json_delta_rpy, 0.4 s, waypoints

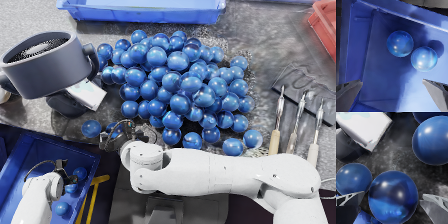R 324 194 49, 42 54 -73, 32 -84 -44, 74. L 158 455 -218, 15 22 -96, -98 -11 -18, 78. Camera 212 5 765, 28 4 -96, 14 -99 0

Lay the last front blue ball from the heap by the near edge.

{"right": {"position": {"x": -8.7, "y": -24.8, "z": 39.0}, "rotation": {"roll": 1.5, "pitch": 0.4, "yaw": -0.4}}, "left": {"position": {"x": 0.2, "y": 0.1, "z": -0.1}, "rotation": {"roll": -0.1, "pitch": 0.0, "yaw": 0.1}, "grip": 1.00}}
